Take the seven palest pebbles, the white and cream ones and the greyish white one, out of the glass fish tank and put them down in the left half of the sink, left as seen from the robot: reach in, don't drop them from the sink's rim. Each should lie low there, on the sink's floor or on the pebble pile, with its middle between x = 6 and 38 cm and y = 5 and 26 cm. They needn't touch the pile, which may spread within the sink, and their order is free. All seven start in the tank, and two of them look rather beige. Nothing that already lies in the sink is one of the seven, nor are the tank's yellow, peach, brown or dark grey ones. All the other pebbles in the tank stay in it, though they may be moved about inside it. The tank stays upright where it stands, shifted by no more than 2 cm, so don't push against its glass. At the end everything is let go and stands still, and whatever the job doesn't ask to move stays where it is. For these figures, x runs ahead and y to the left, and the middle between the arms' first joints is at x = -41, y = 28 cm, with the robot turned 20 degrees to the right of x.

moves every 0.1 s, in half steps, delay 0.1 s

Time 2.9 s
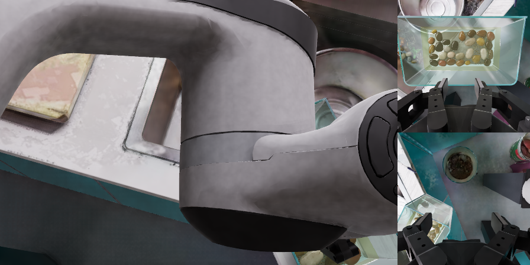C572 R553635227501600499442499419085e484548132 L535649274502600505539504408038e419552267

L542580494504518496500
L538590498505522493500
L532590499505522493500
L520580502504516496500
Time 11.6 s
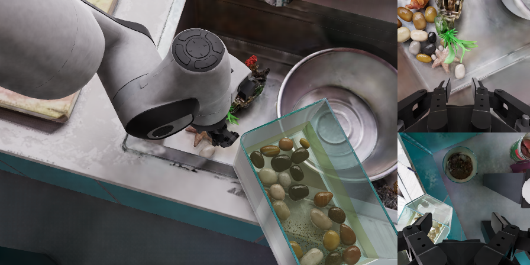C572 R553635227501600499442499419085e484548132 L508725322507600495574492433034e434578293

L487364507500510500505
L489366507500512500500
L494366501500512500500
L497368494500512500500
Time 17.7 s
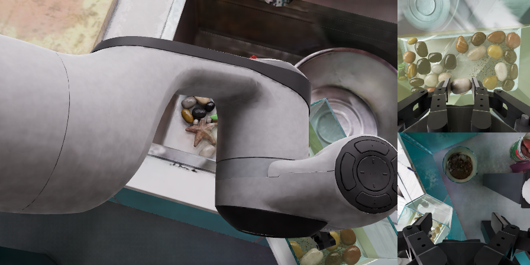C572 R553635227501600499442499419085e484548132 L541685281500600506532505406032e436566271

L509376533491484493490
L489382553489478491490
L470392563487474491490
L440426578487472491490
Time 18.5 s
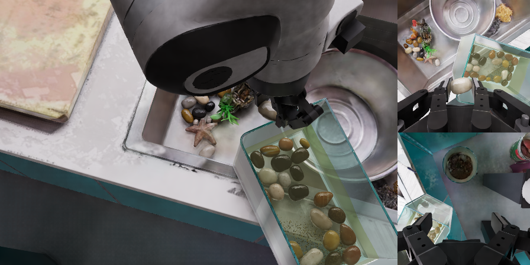C572 R553635227501600499442499419085e484548132 L524652310512599492566487426032e414550270

L426586548488464499490
L450614523490464503490
L461622516492464505490
L481626506495466509490
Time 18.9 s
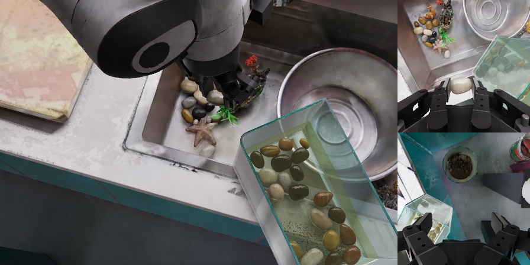C572 R553635227501600499442499419085e484548132 L509671319513598487584483449032e413551274

L490628505497466510490
L508630503499468512490
L520630504501470512490
L540624502501472512490
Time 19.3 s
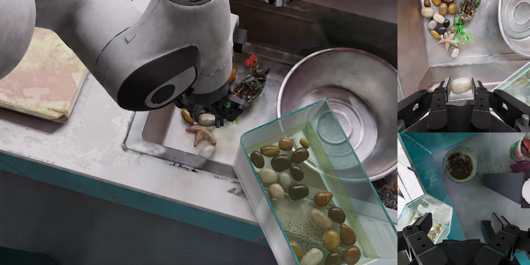C572 R553635227501600499442499419085e484548132 L507700319507599487595489472032e425563283

L550620501501474512490
L550618501501478510490
L544620500503484510490
L530606501502492504490
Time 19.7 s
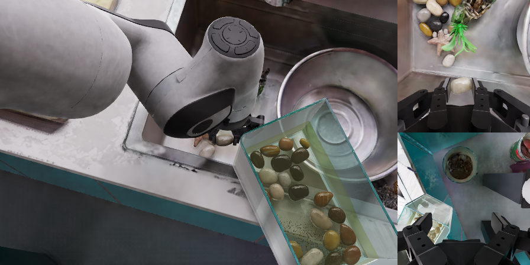C572 R553635227501600499442499419085e484548132 L516727318501599488599498490032e442582286

L524594500
L514574501
L510564501
L508544499
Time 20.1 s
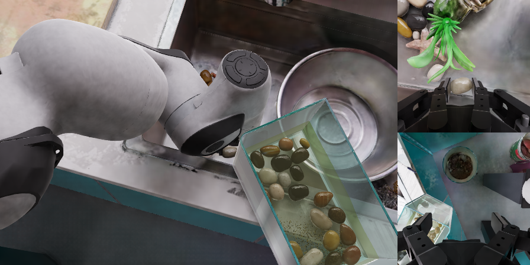C572 R553635227501600499442499419085e484548132 L520746318500599489600499492032e449599288

L506532499
L504516502
L504508502
L502502500500500500514
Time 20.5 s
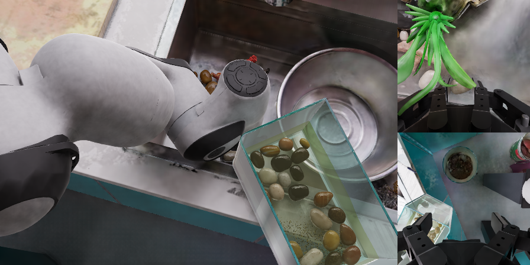C572 R553635227501600499442499419085e484548132 L520752318500599489600499492032e451605288

L502502500500500500509
L502502500500500500509
hold
hold
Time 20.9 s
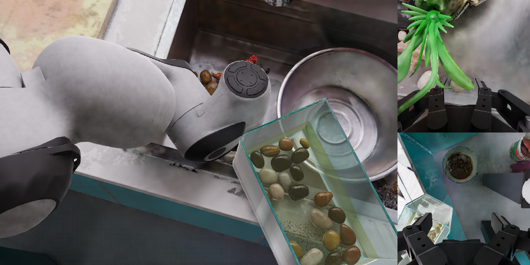C572 R553635227501600499442499419085e484548132 L520753318500599490600499492041e451605288

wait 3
L498482500
L498464502
L494434503
L490418503
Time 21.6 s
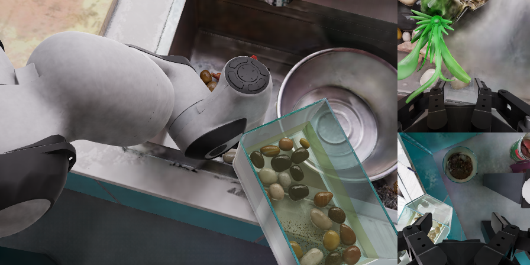C572 R553635227501600499442499419085e484548132 L521748318500599490600499492041e450601287

L480398504500504498500
L474386505502506496500
L466376505505514491509
L462374504507520489509
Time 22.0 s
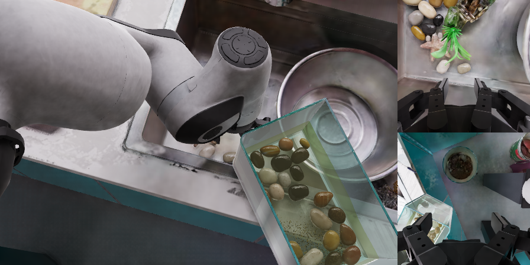C572 R553635227501600499442499419085e484548132 L518726320502600491599497488042e443583284

L458374504509524487506
L456374504511528485500
L464372502513530487500
L470372497513530489500
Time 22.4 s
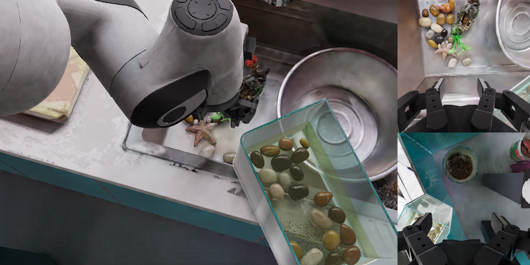C572 R553635227501600499442499419085e484548132 L509695322512599498593488465049e425560277

L485370491511532493500
L493370491512534495500
L510374481512534499500
L523380470512534503500
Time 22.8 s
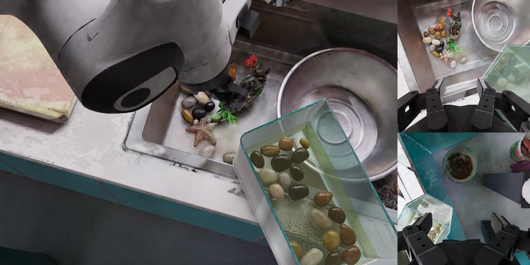C572 R553635227501600499442499419085e484548132 L509666320517599503581488442049e411548267

L547404443509534509500
L563422427507532511500
L575470410505530514500
L579502408505530514500
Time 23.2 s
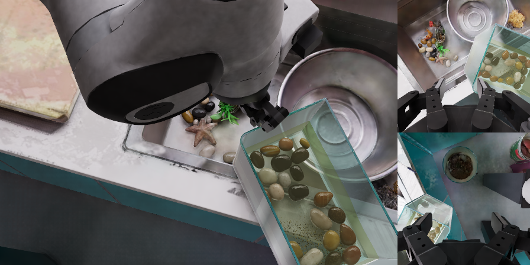C572 R553635227501600499442499419085e484548132 L519650306512599505566496425049e409546262

L572552416505526514500
L565574427503524512500
L542590454503518512500
L531586473501514508500
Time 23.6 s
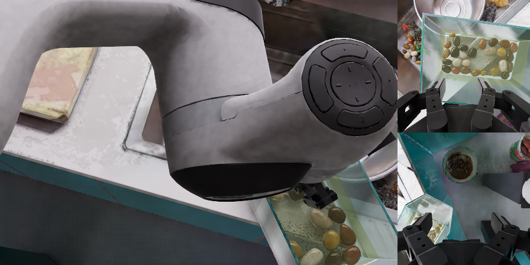C572 R553635227501600499442499419085e484548132 L533661288503600506549504413049e422553263

L519574490502510504500
L512564497500506502500
L506546501
L506534503
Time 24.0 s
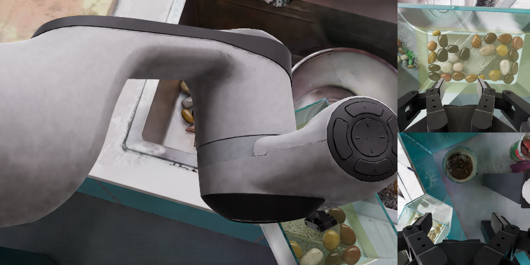C572 R553635227501600499442499419085e484548132 L536678285499600505544505410049e431560266

L504516502
L502504500
hold
hold
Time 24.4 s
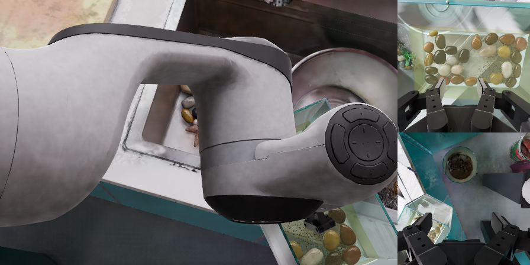C572 R553635227501600499442499419085e484548132 L537680285500600506544505410049e433561266

hold
hold
hold
L500516502
L500534502
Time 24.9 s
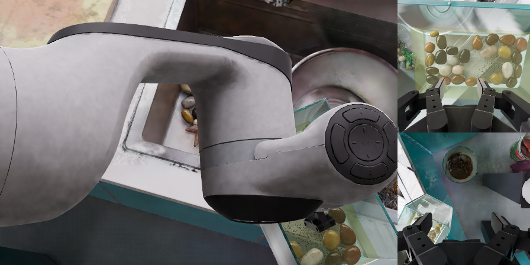C572 R553635227501600499442499419085e484548132 L537680285500600506544506410049e434562267

L502552504502502500500
L504554504
L504550504
L504550504
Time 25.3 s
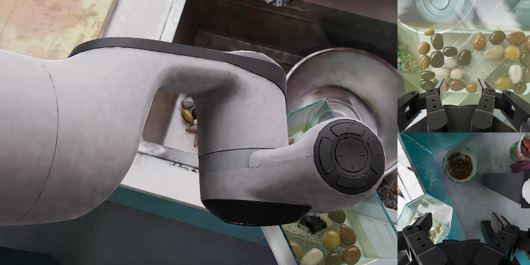C572 R553635227501600499442499419085e484548132 L536690286500600507543506410049e437565268

L505542506
L506534503
L504518504
L504514502
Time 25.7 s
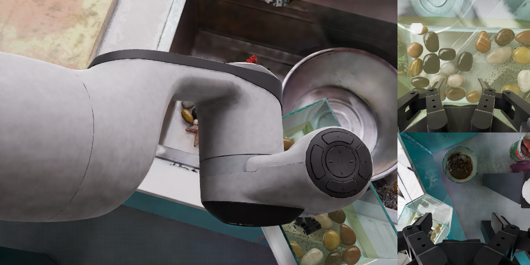C572 R553635227501600499442499419085e484548132 L537698286500600507543506410049e440569269

L504514498
L506514495498500498500
L507512493
L505514493496500498500
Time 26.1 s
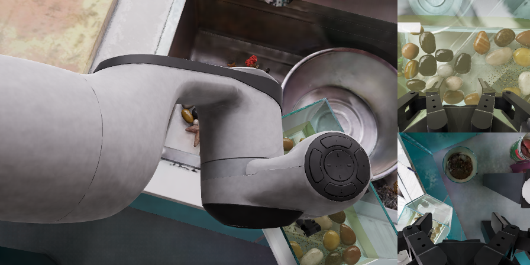C572 R553635227501600499442499419085e484548132 L537700286501600507543506410049e441570269

L504510496498500498460
L504506498498500498460
L502500500498500500460
L500500500498500500463
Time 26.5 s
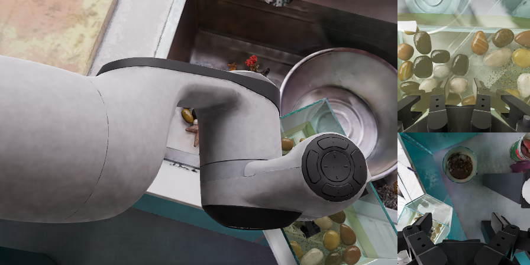C572 R553635227501600499442499419085e484548132 L538702285501600505543504410033e442571269

L500500500498500500472
L500502500500500500472
L500502498500502500472
hold
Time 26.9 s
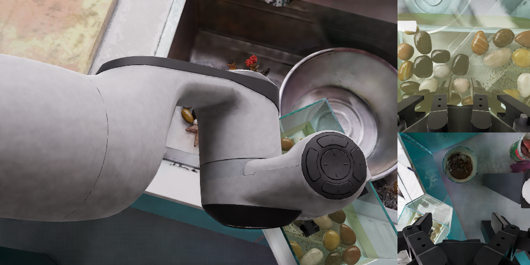C572 R553635227501600499442499419085e484548132 L538702285501600505543504410028e442571269

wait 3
L500486500
L500472500
L500444502
L496428502
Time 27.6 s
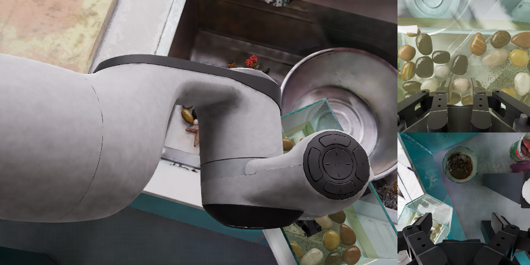C572 R553635227501600499442499419085e484548132 L538698285502600505543504410028e440569269

L495408507
L495398509
L494382517
L494372521
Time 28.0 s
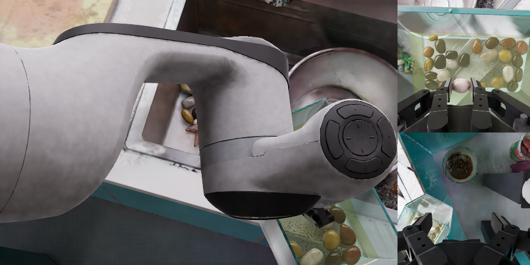C572 R553635227501600499442499419085e484548132 L538679287502600506543504410028e432561267

L474378541
L453390557
L427424578
L416446587
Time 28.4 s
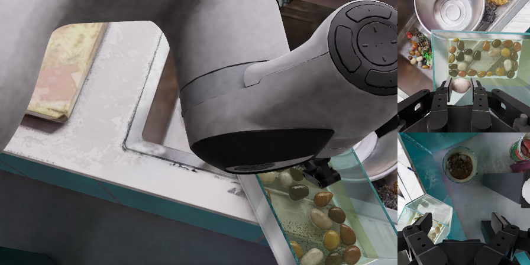C572 R553635227501600499442499419085e484548132 L532654298502600506543504410028e421553265

L406474588498500498490
L406484588496502496490
L411504595493506491490
L420516601491508487490
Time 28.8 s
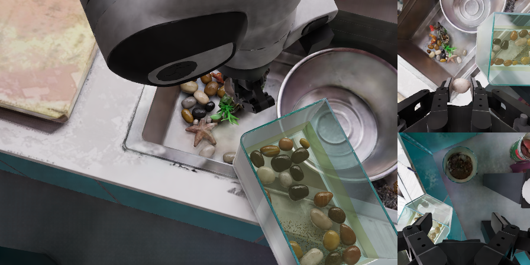C572 R553635227501600499442499419085e484548132 L513649318503600504542502409028e410547265

L440544605488508485490
L458558601488508485490
L488580596490510485490
L503590592493510487490
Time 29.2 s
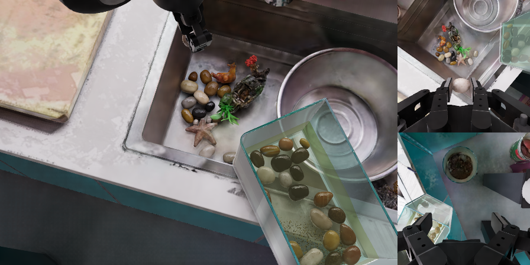C572 R553635227501600499442499419085e484548132 L500659340513599496537491407028e408549273

L521598584497510490490
L530600581499512494490
L532602577504510500490
L532604577509510505490
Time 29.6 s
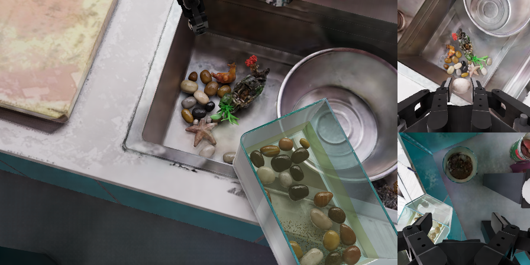C572 R553635227501600499442499419085e484548132 L503681358518598493529488405028e419562288

L531606569515510511490
L532610561517508512490
L528620539518506514490
L522628524518506518490
